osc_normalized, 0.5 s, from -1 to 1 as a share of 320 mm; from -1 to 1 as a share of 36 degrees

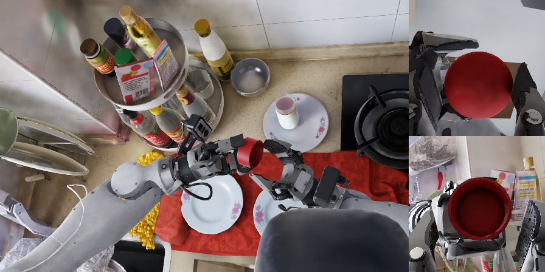R 347 130 331, 32 68 66, 94 -33 -12, 71. L 366 163 334, 33 -94 8, 17 15 97, 58. Camera 117 -10 1131, 31 30 -90, 10 -96 -28

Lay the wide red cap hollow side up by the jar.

[0.017, 0.032, 0.034, 0.008, 0.001, -0.006, 0.68, 0.000, 0.000, 0.000, 0.000, 0.000, 0.000, 0.71]
